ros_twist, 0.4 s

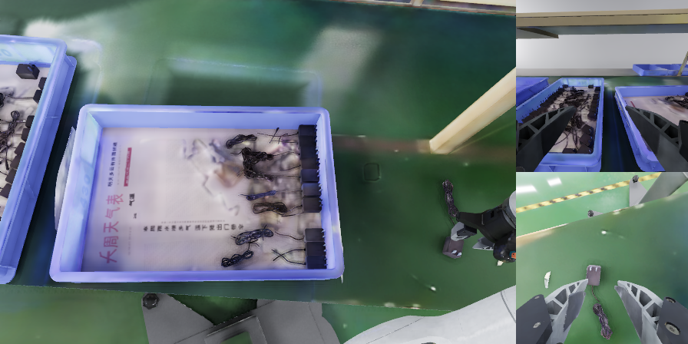R 91 -584 107, -12 11 -99, 64 76 1, 47. L 360 410 262, 90 -35 -25, -36 -93 -2, 79. Camera 145 -59 868, 31 -17 -93, -35 -93 5

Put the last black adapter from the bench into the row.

right_twist: {linear: {x: -0.020, y: -0.025, z: -0.008}, angular: {x: 0.00, y: 0.01, z: -0.16}}
right_gripper: {position: 0.048}
left_twist: {linear: {x: 0.000, y: 0.000, z: 0.000}, angular: {x: 0.00, y: 0.00, z: 0.00}}
left_gripper: {position: 0.079}
